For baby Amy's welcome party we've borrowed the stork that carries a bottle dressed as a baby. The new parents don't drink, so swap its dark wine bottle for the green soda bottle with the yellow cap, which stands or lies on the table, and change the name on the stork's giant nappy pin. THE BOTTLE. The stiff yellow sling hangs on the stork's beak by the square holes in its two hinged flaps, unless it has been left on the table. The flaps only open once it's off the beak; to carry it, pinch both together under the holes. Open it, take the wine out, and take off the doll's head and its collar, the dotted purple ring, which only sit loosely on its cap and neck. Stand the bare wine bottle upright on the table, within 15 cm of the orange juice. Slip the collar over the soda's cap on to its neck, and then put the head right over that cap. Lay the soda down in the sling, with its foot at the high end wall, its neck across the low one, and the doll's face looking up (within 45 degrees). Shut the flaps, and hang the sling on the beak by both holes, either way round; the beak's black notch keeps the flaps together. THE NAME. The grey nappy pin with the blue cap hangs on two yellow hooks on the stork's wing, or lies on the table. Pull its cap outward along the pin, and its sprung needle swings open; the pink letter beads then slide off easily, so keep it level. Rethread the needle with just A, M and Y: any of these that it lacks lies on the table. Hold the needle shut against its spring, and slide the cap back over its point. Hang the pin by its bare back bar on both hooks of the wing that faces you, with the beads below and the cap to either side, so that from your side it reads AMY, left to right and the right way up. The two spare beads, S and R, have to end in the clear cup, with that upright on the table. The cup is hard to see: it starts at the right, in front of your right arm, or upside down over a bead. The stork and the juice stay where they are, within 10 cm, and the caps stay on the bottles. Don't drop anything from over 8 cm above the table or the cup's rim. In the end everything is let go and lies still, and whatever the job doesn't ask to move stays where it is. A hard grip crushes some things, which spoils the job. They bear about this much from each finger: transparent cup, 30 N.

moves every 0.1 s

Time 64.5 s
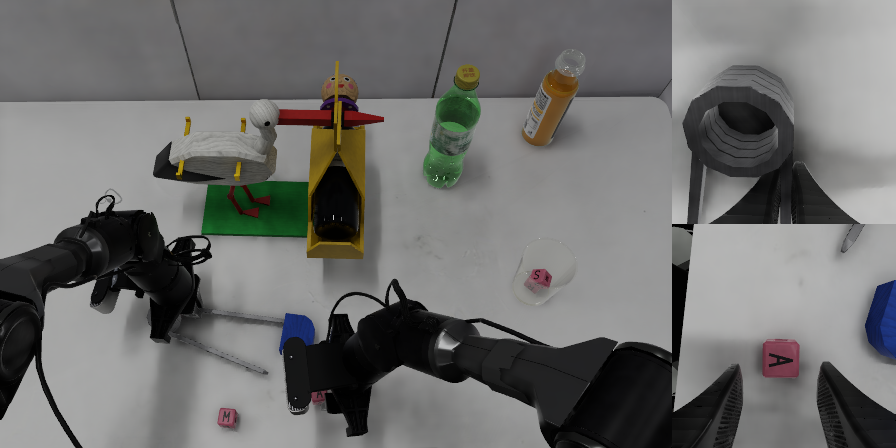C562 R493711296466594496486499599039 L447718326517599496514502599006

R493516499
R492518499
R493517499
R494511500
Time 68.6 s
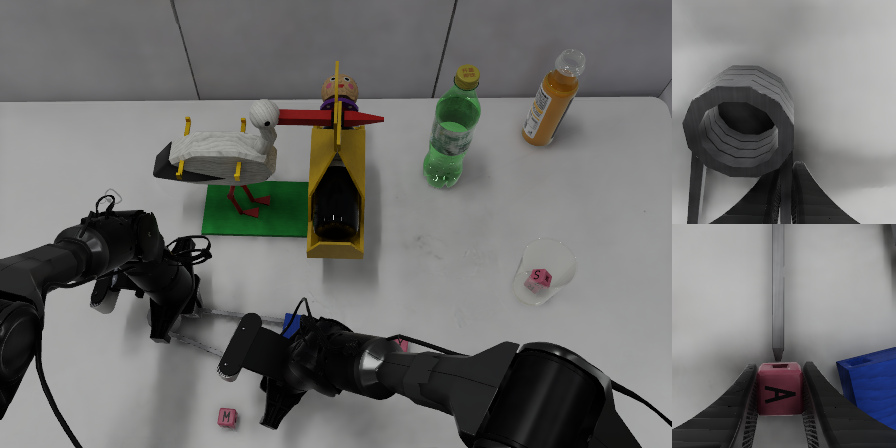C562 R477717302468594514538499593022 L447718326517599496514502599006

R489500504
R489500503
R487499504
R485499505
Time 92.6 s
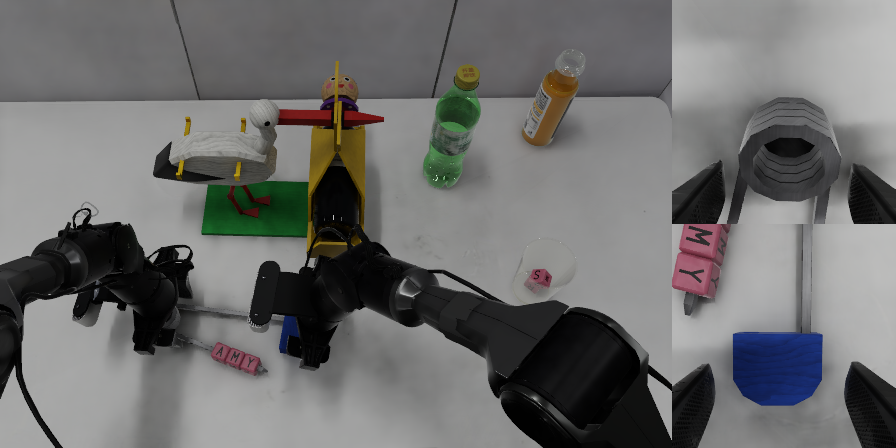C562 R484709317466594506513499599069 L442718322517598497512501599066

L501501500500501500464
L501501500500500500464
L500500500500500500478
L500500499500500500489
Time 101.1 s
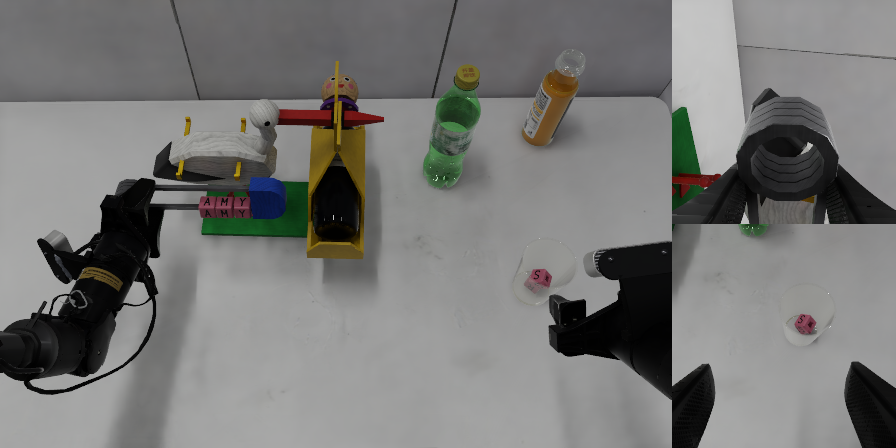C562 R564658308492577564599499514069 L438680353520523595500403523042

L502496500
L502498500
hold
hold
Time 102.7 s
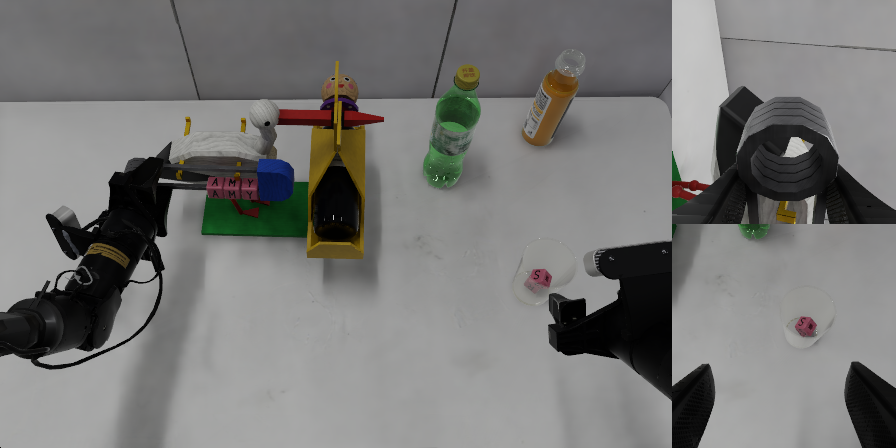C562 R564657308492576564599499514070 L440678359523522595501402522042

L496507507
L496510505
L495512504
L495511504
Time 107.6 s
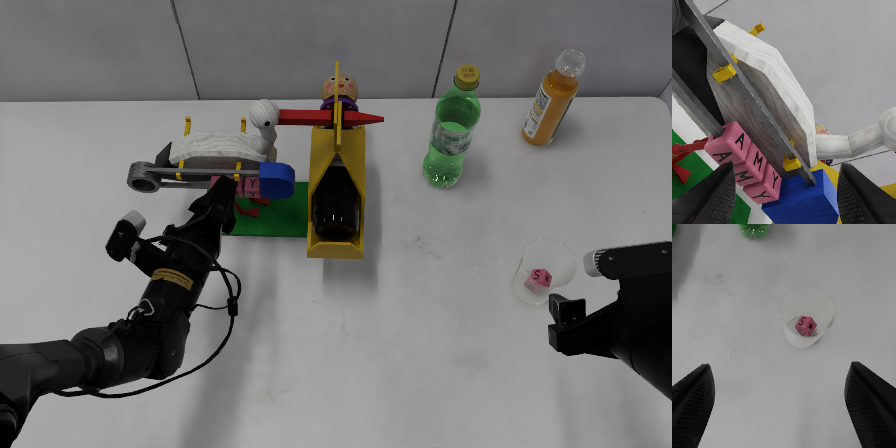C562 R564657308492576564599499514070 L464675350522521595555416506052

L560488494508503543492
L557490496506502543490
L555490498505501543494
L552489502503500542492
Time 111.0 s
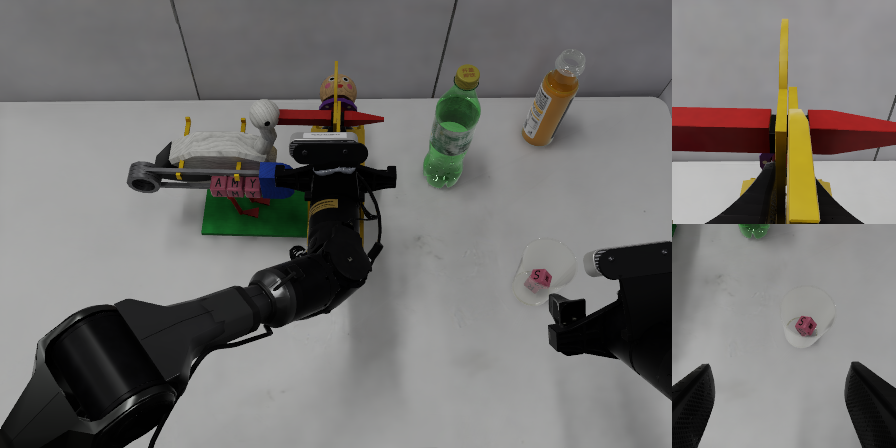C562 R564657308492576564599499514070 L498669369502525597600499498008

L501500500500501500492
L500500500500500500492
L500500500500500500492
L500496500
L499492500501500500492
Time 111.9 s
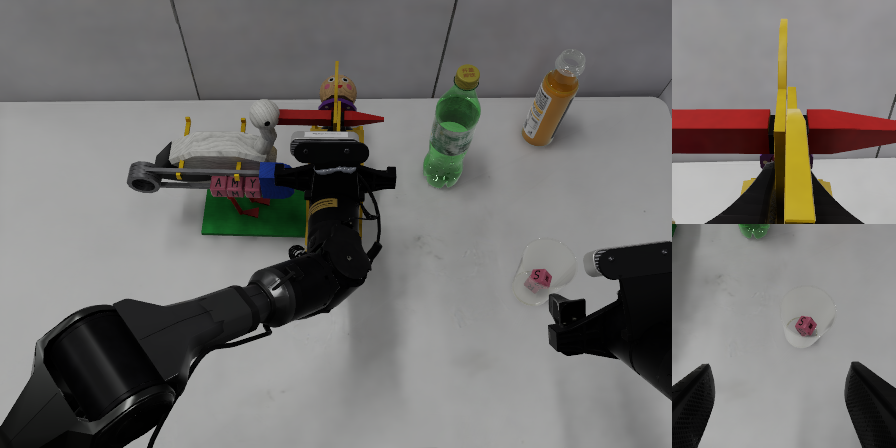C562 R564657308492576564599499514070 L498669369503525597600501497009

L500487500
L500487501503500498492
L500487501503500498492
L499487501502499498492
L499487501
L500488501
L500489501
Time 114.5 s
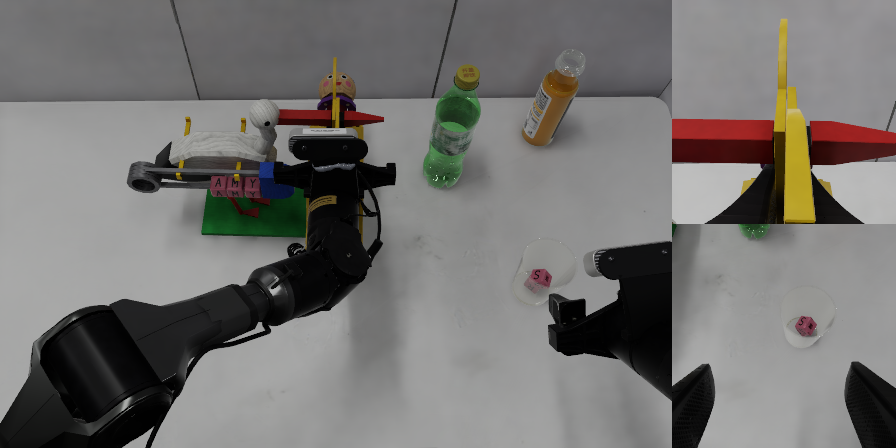C562 R564657308492576564599499514070 L498667369502525597600500498009

hold
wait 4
L506501500
L513501500
L519501500
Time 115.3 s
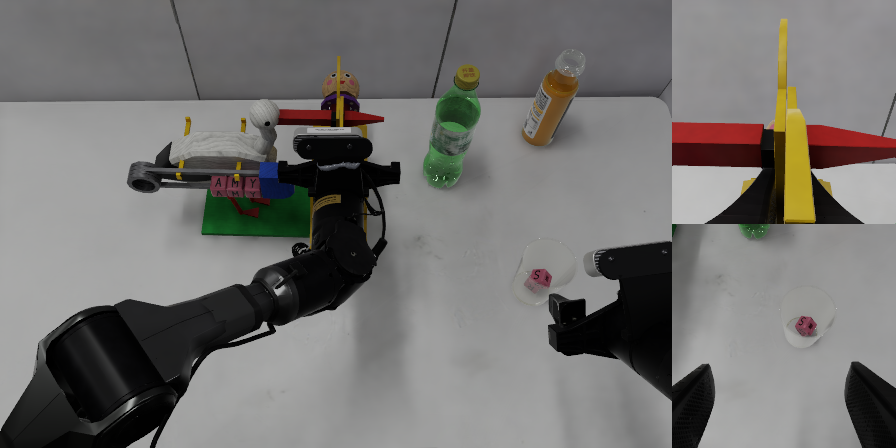C562 R564657308492576564599499514070 L500667369502525597600500498009

L521502499
L525502498
L528502499
L531503499
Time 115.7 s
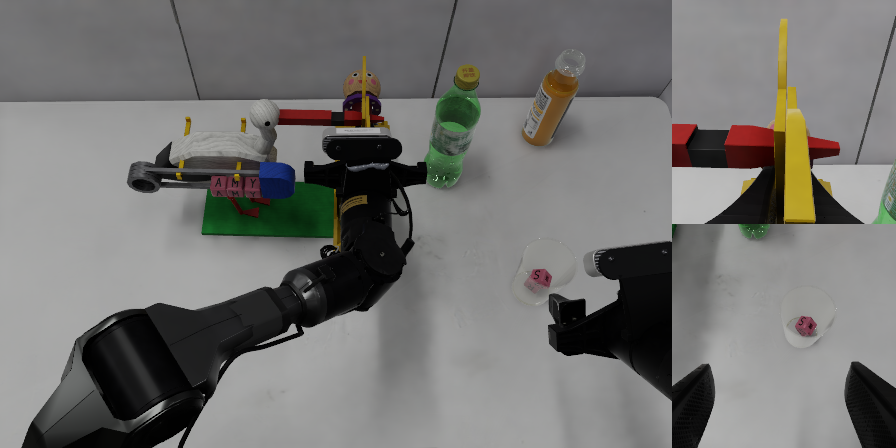C562 R564657308492576564599499514070 L507667369502525597600500498009

L533503499
L532504497499502501492
L531505495498502501492
L519504484
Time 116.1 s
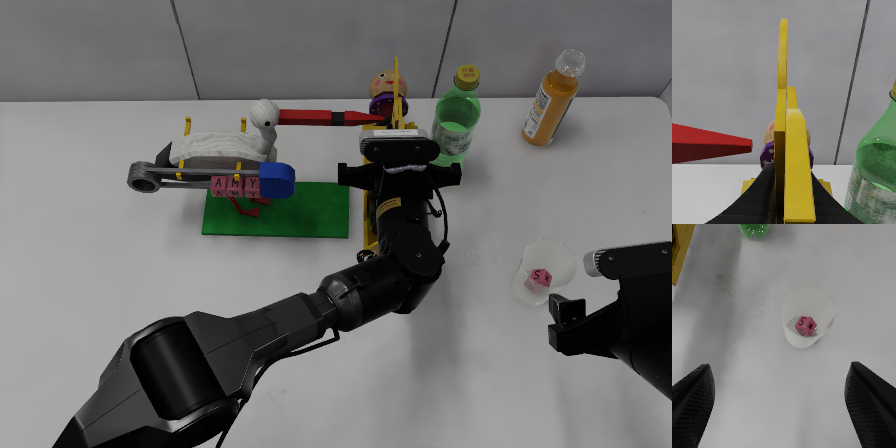C562 R564657308492576564599499514070 L518666367501525597600500499009

L509503473
L498503460499505501492
L491503450500508500492
L485507447501519500492
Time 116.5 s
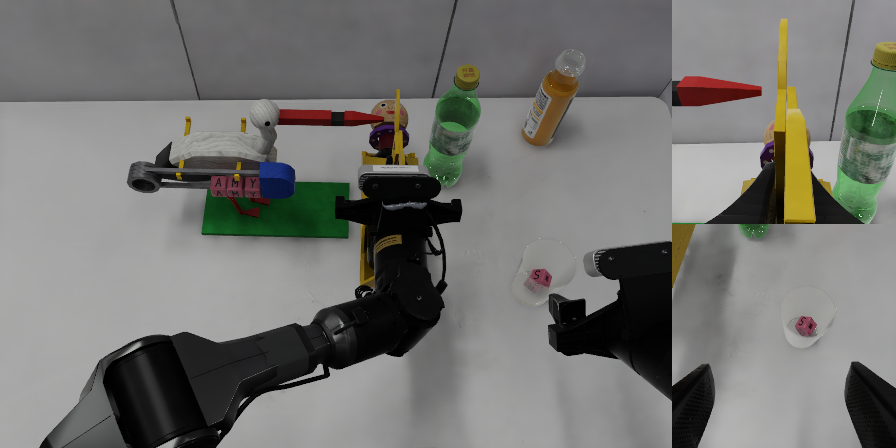C562 R564657308492576564599499514070 L515667354505526596600501495009

L481511447502527500492
L480516456502533500492
L482520464502535500492
L483525470501536500492
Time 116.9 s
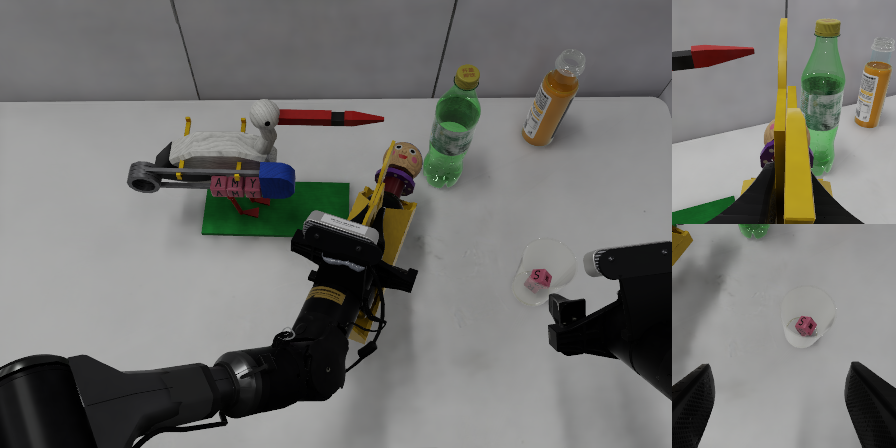C562 R564657308492576564599499514070 L509670338540524588591501459009

L481528473501536500492
L479532476501536500492
L479534477501536498492
L484530483500527497492
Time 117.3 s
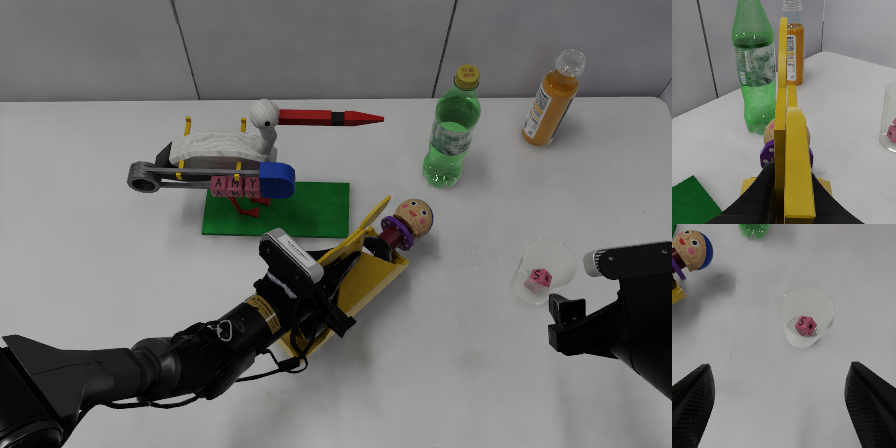C562 R564657308492576564599499514070 L502681330572527564566504425009

L489524488500518495492
L494517495500508494492
L495512501499501493492
L494508505499496494492
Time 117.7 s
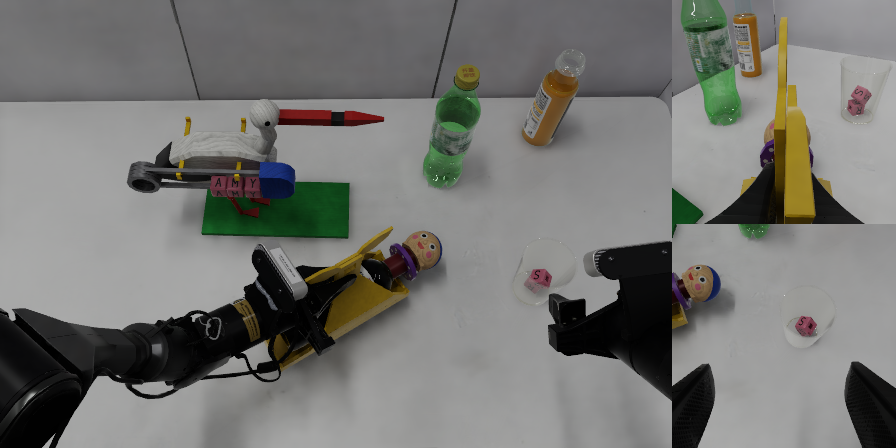C562 R564657308492576564599499514070 L502687326582526552553504415009

L492506507498494494492
L491505507498494495492
L491503507498494495492
L491506507499494496492
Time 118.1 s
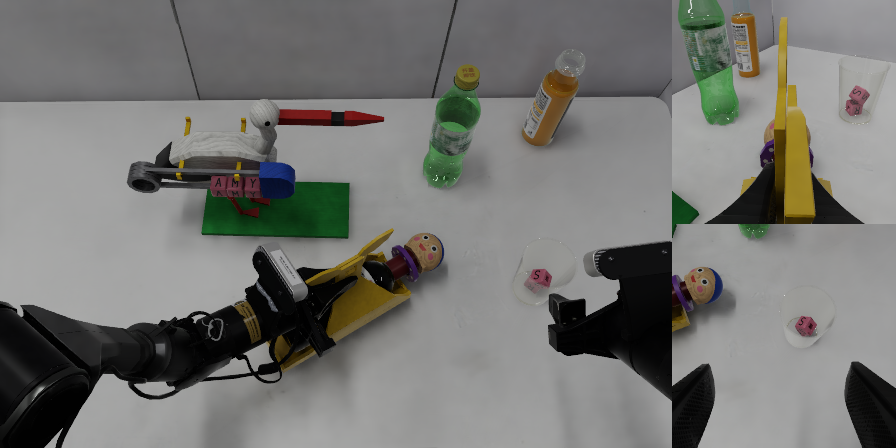C562 R564657308492576564599499514070 L503687326582525551552503415009

L491509507499494496492
L490511507498494496492
L490512508498494496492
L489514507497493498492
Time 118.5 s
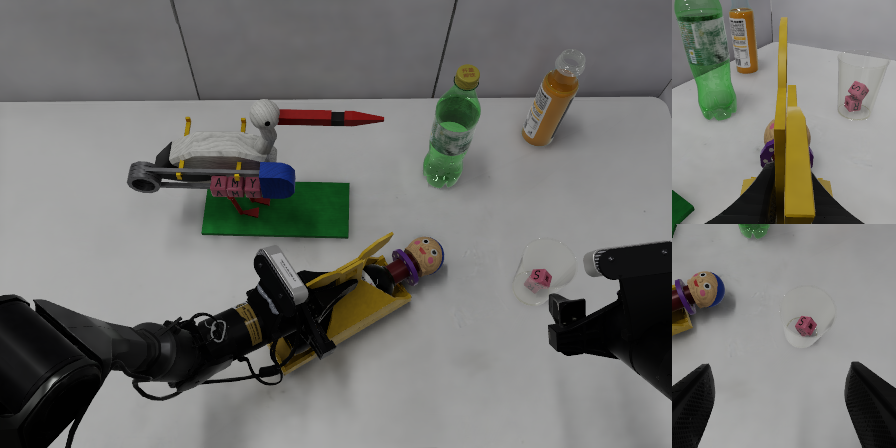C562 R564657308492576564599499514070 L503690326582525551552502415009

L488516506496493500492
L488513505497494499492
L488510506497493499492
L488509506497493498516
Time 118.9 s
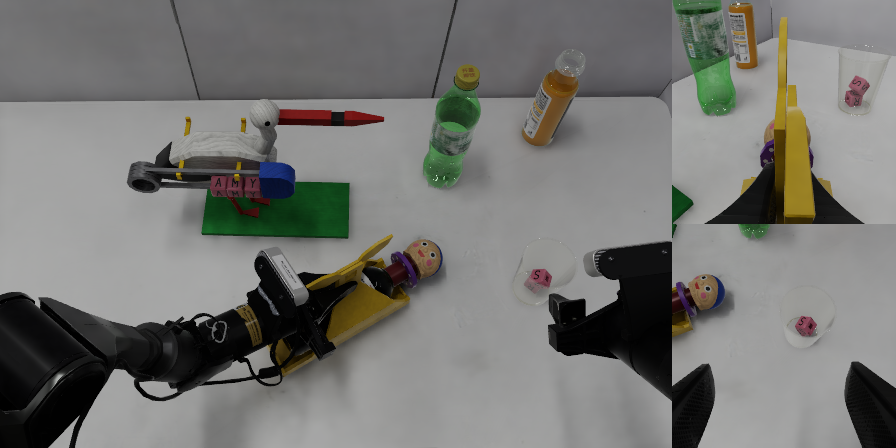C562 R564657308492576564599499514070 L503691326582526551552502415010

L489509506497494499516
L488511505497493499511
L485534502491493506500
L485540500490494508500
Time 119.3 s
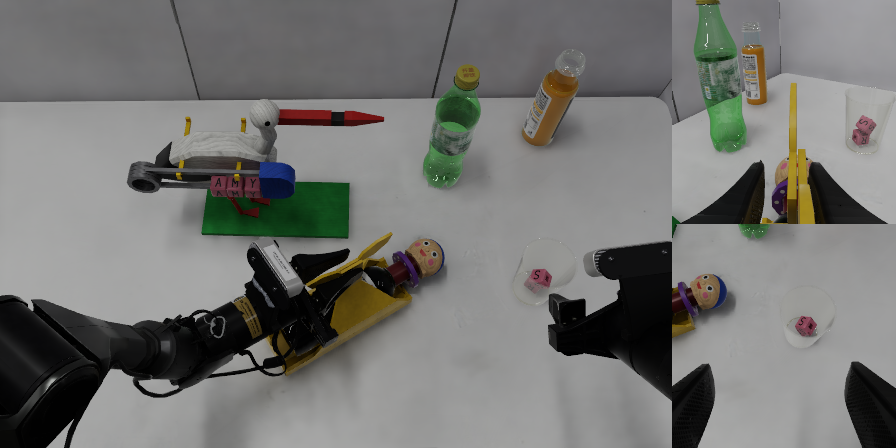C562 R564657308492576564599499514070 L503684329582515554555502416023

L488536497491496508500
L490528497493498506500
L494516498496499504500
L497507499
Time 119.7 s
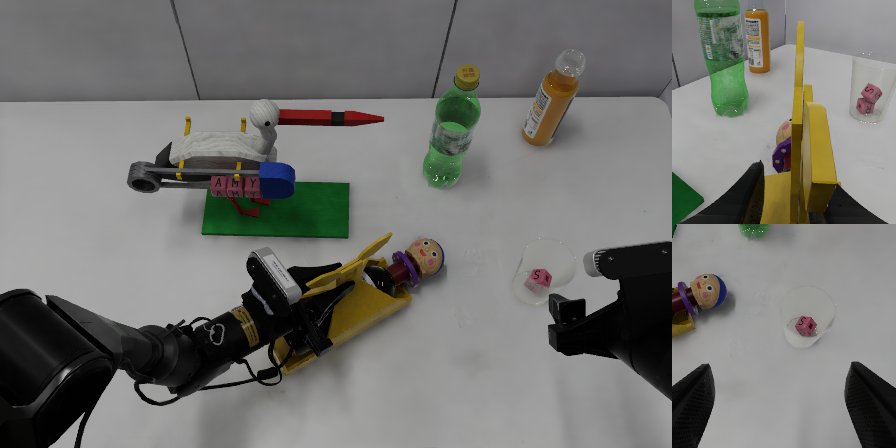C562 R564657308492576564599499514070 L501691328580523555556500417023

L499502500
hold
hold
L490499492498502503500
L481498484496503506500
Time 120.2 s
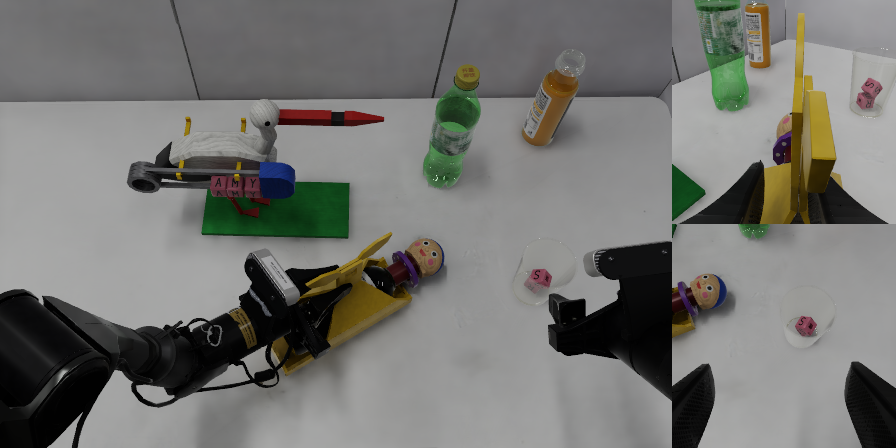C562 R564657308492576564599499514070 L499692326580527554556500417023

L478496481495504506500
L481494482496504505500
L489493486498504502500
L495493489499504501500
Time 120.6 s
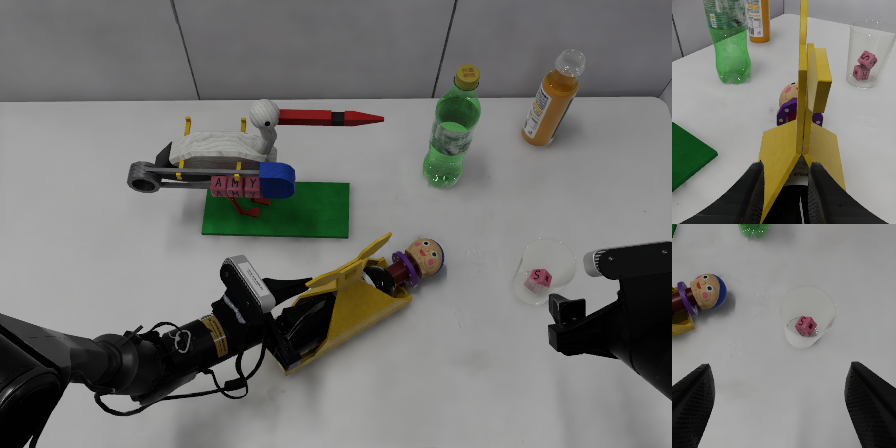C562 R564657308492576564599499514070 L492692323578534552555500417023

L496492500500504500500
L495491511
L492489524
L491485534502502498500
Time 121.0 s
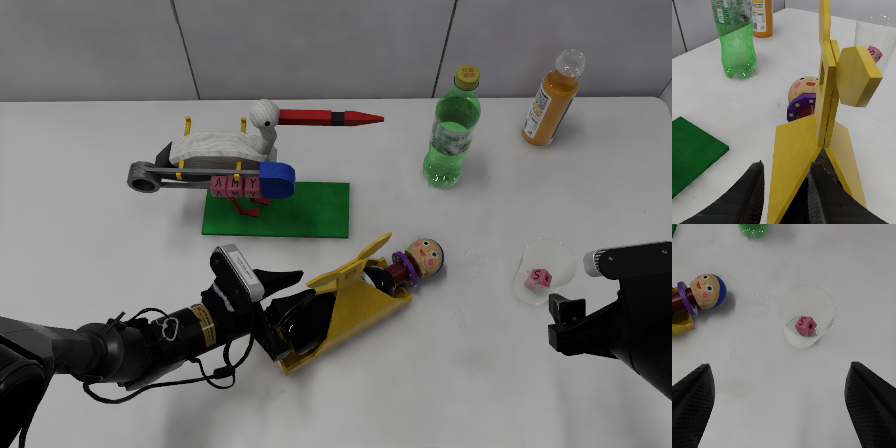C562 R564657308492576564599499514070 L488692325579536550554499416023

L497475529502502497500
L503467519501502498500
L509464508501503499500
L510461504501503499500
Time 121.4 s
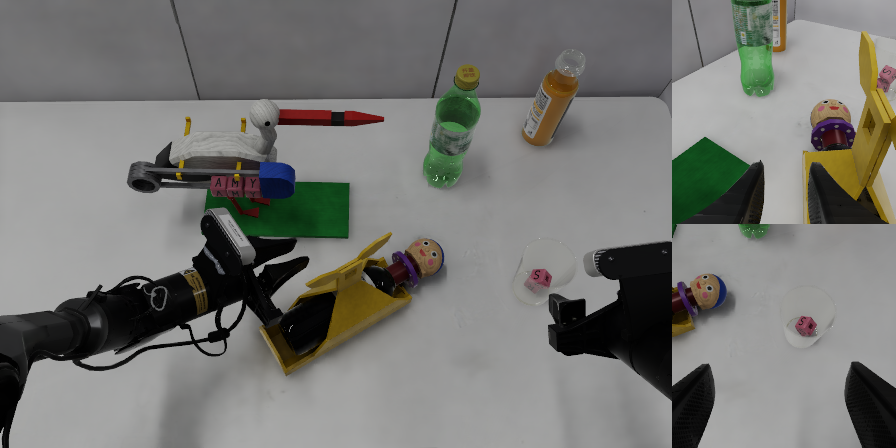C562 R564657308492576564599499514070 L486684334579536550554499416023

L510469501501502498500
L509475499501502498500
L515483488502503499507
L520486479502503499507
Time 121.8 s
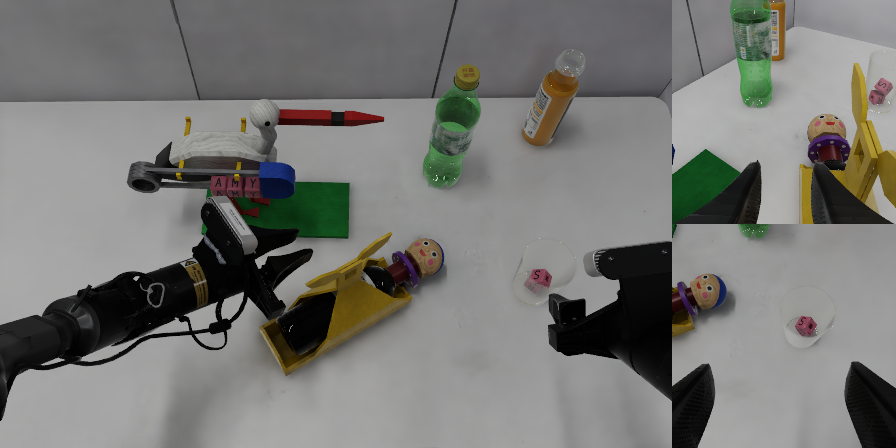C562 R564657308492576564599499514070 L488679333579536550554498416028

L528489465502503498517
L531492455502501498515
L533499450502501499527
L533504449502501499521
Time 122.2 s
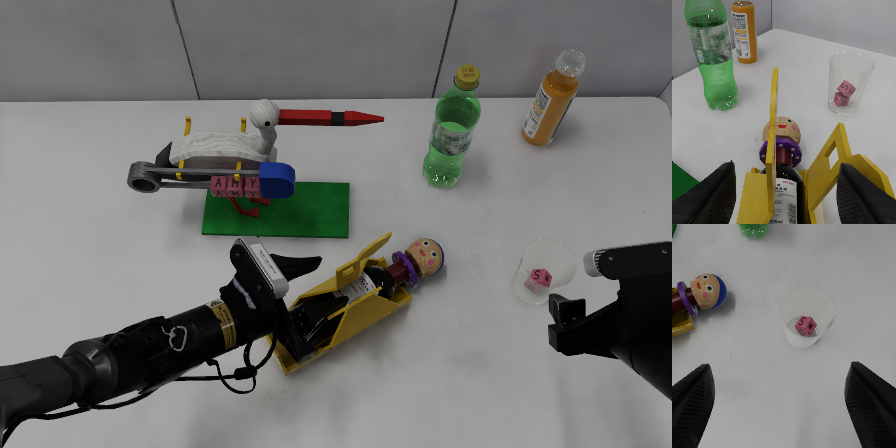C562 R564657308492576564599499514070 L497678321580536549553498415054

L531514453502501499522
L529521456502501498513
L524522465502501498506
L520520471503501498500
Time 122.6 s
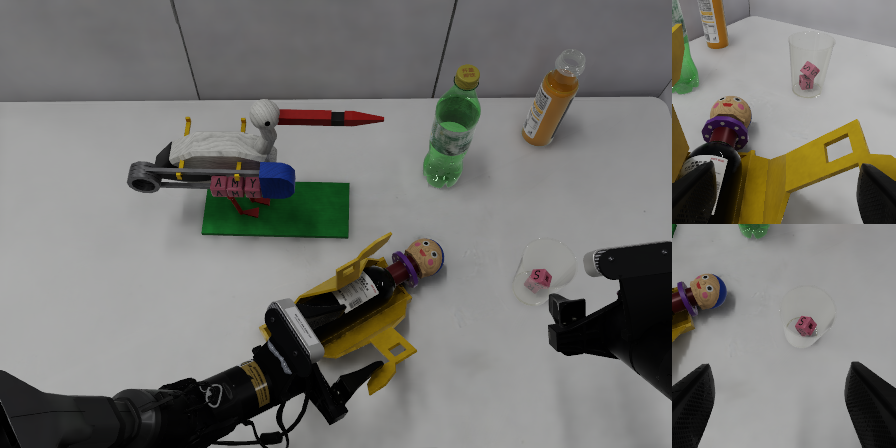C562 R564657308492576564599499514070 L506687305580536548552499415075

L515513480503500498500
L511507485502501498500
L507500503502501498500
L504496517502501498500
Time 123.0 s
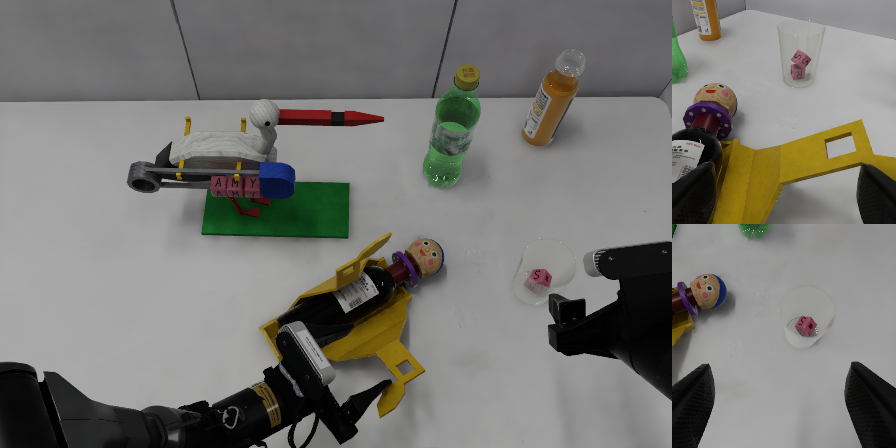C562 R564657308492576564599499514070 L508692303579537550553500415075

L502493536502501498500
L501490549502502497500
L494489553501503497500
L486488551501503498500
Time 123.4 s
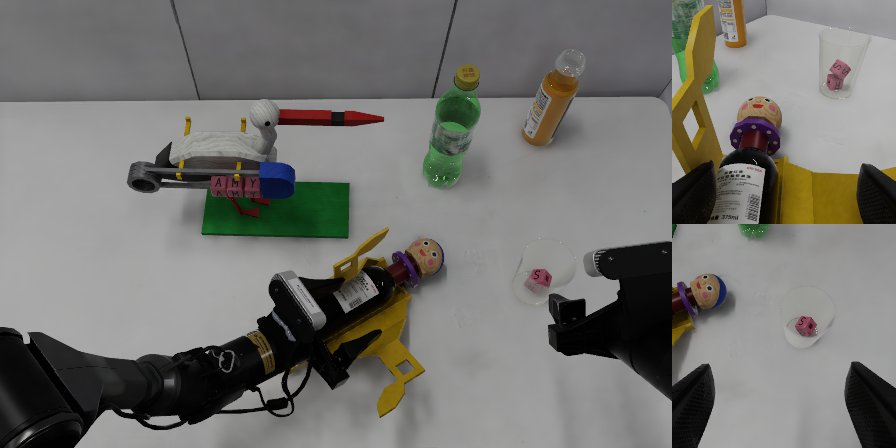C562 R564657308492576564599499514070 L504691319579536551554500416075

L481495548501503498500
L478502548501503498500
L481509541
L485511533501503498500
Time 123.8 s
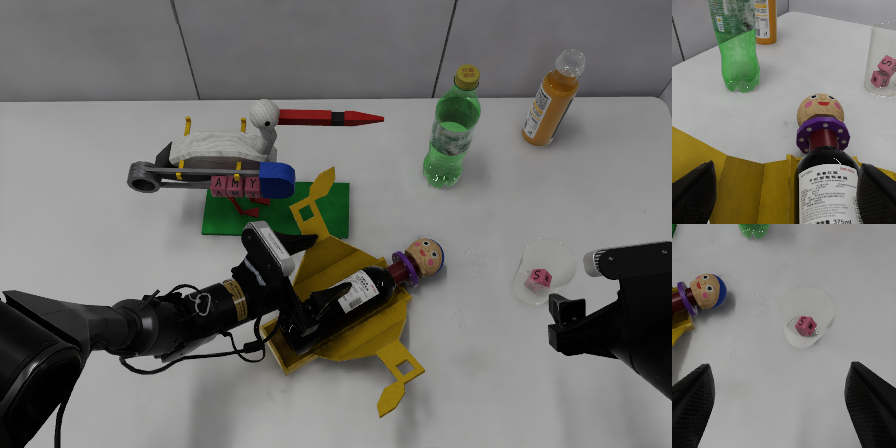C562 R564657308492576564599499514070 L496694335578536550554500416075

L493507521501502498500
L498503514502502498500
L502497507502502497500
L504494504502502497500
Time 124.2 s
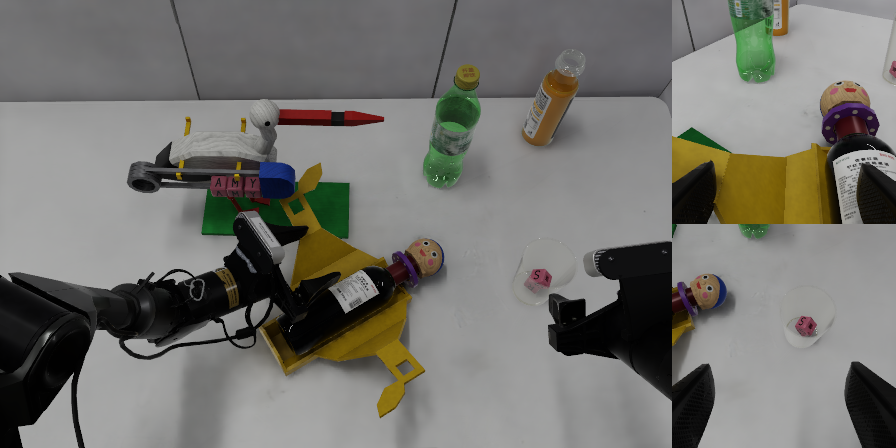C562 R564657308492576564599499514070 L493697339578537550554499416075

L506493502502503497500
L506492501502502498500
L506492501502502498500
L506492501502502498500
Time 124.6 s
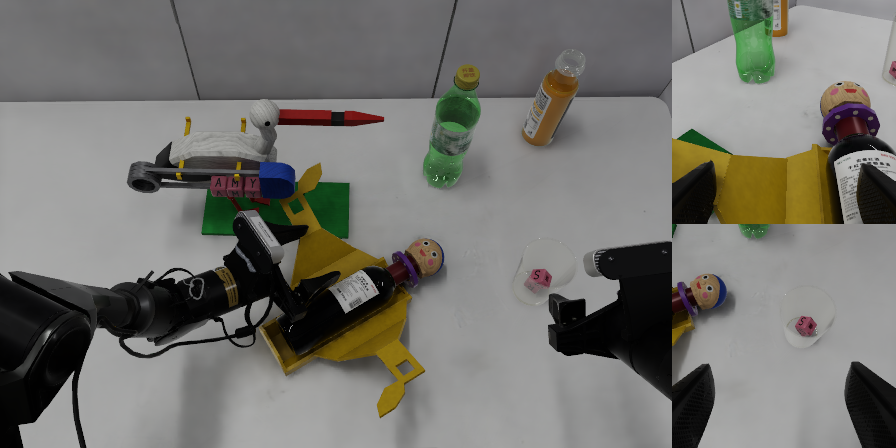C562 R564657308492576564599499514070 L493697339579536550554500416075

L505493501501502498500
L504494500
L502496500
L501498500
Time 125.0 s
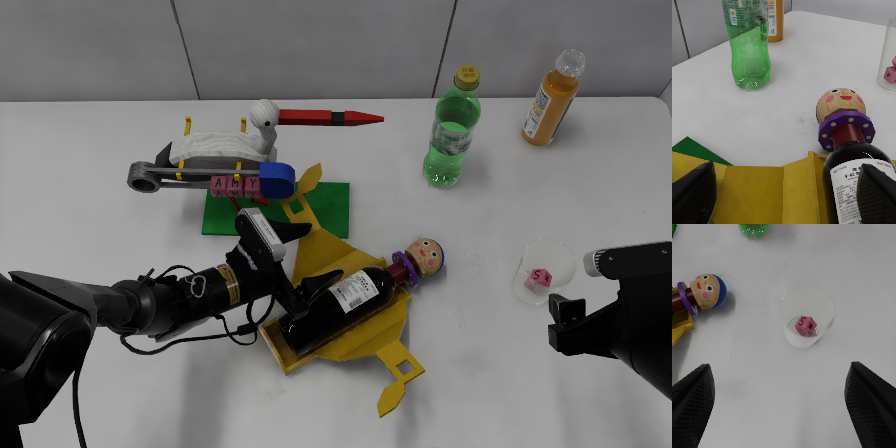C562 R564657308492576564599499514070 L494696339580535549552499415075

hold
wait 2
L503493495
L507487488
L521487487500496505500
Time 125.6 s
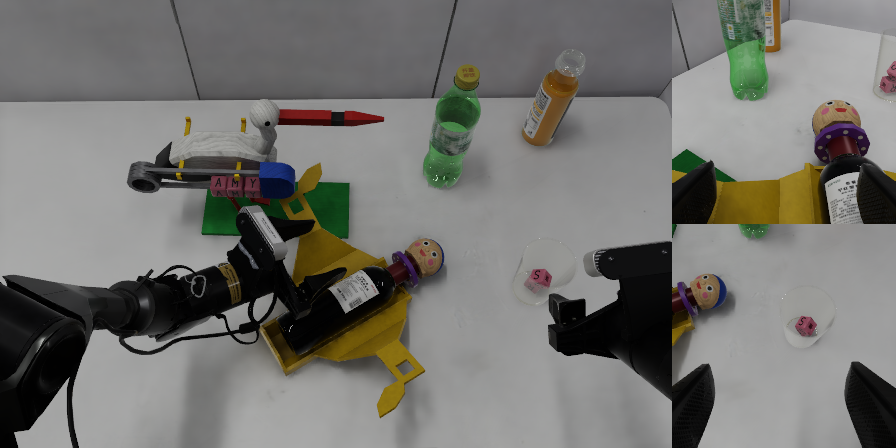C562 R564657308492576564599499514070 L496692338581533549552500415075

L531492487498492511500
L541505496495489520500
L546513506492487526500
L546523509487492526500
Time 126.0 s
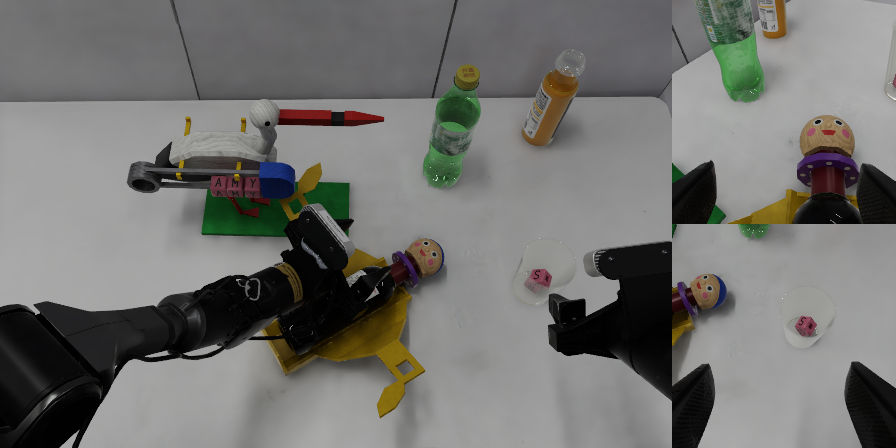C562 R564657308492576564599499514070 L511691339567549556560510421075

L544533506481498525500
L535539502480502519500
L518530497485504512500
L515527495486507507500
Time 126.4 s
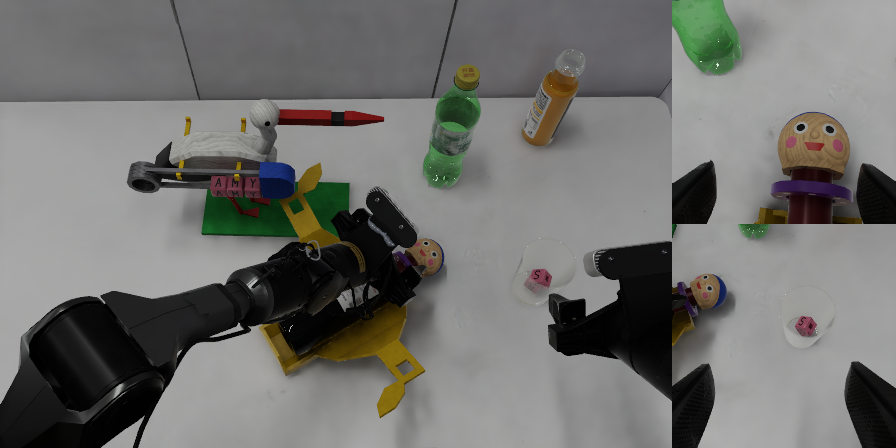C562 R564657308492576564599499514070 L521700341555569547558508419075

L513521496488508503500
L514518497490508500500
L508512496493505500500
L503508496496503501500
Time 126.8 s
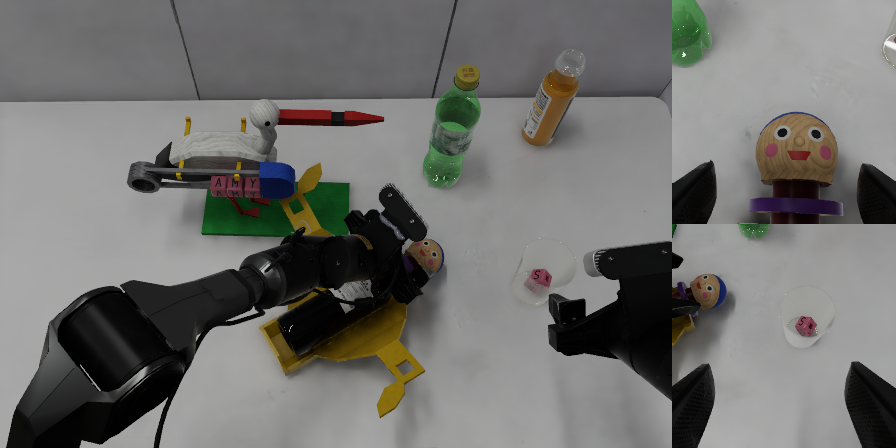C562 R564657308492576564599499514070 L525704342557573537554501416075

L501505495498502501500
L501504495
L501504495
L501504495
L501504495
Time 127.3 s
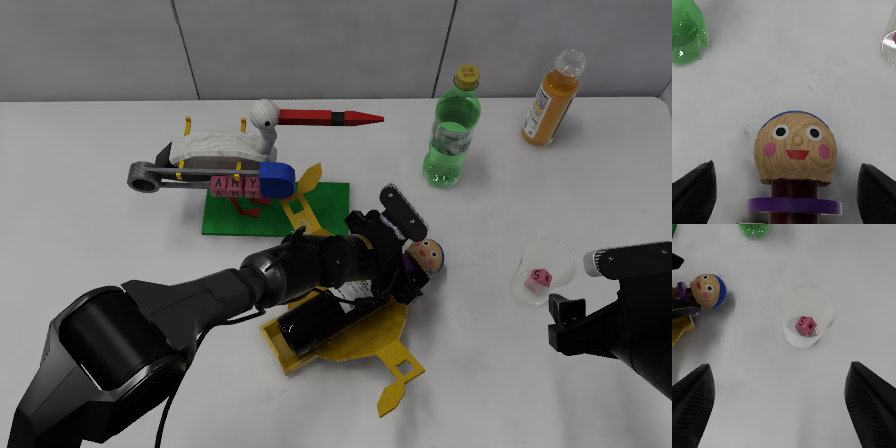C562 R564657308492576564599499514070 L525705342557573537554500416075

L501503496
L501502497
L501501498
hold
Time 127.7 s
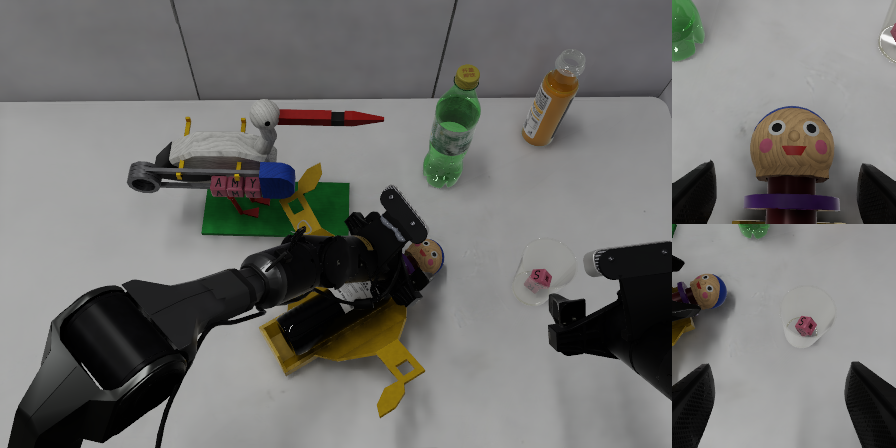C562 R564657308492576564599499514070 L525705341557574536553500415075

hold
L508508503
L514516507
L516518508
L515516508
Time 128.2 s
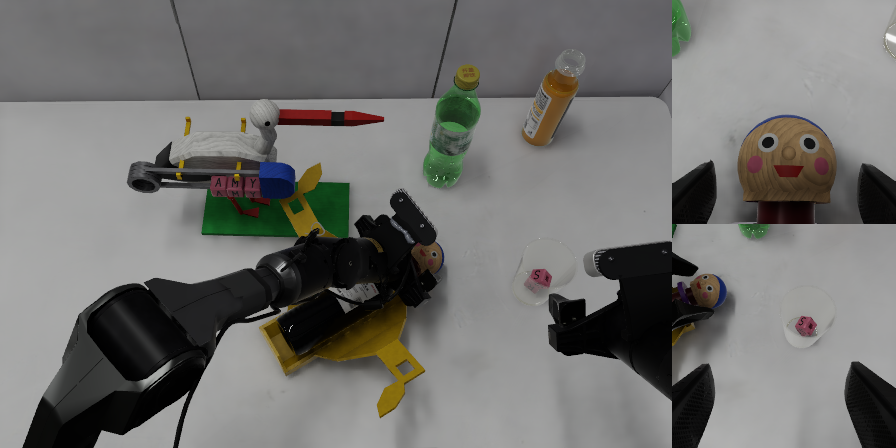C562 R564657308492576564599499514070 L529711342557574535552499415075

L511510506
L508505505
L504501503
L502499503
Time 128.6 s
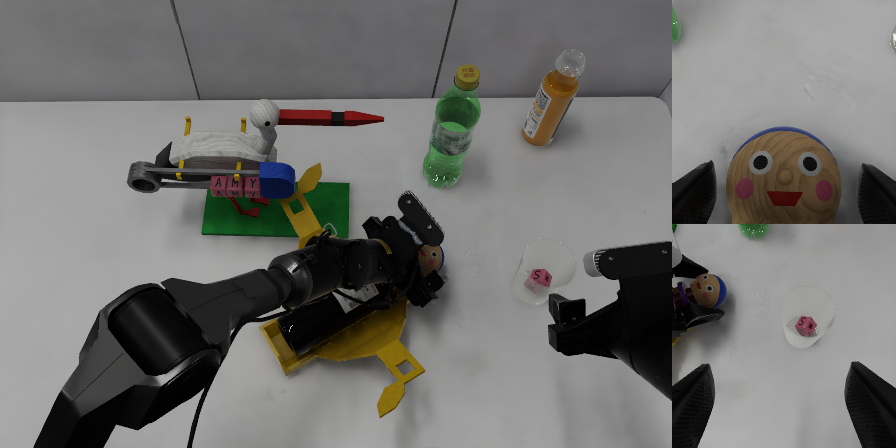C562 R564657308492576564599499514070 L531713343557574535553499415075

L501498502
L501498502
L500498502500500500469
L500499501500500500469
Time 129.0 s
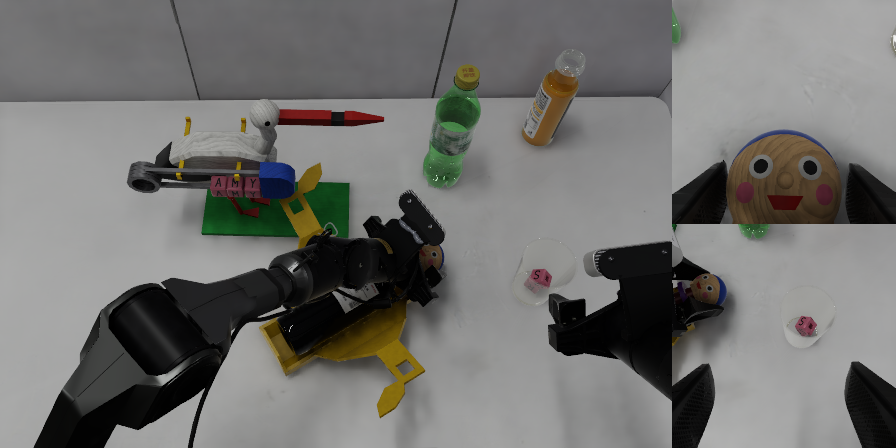C562 R564657308492576564599499514070 L531713344557574535552499415059

L500499501500500500482
L500499501500500500489
L500499501500500499489
L500499501500500499489
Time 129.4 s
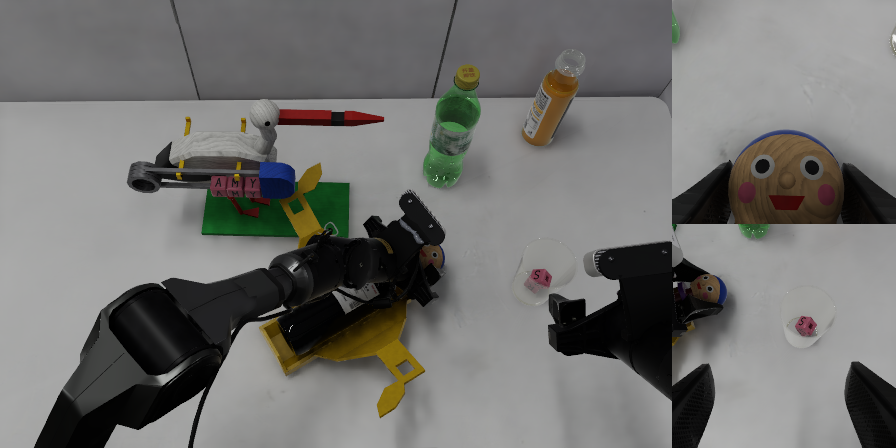C562 R564657308492576564599499514070 L531713343557574534552499415055

L507499506
L514498511
L521493515
L526488516
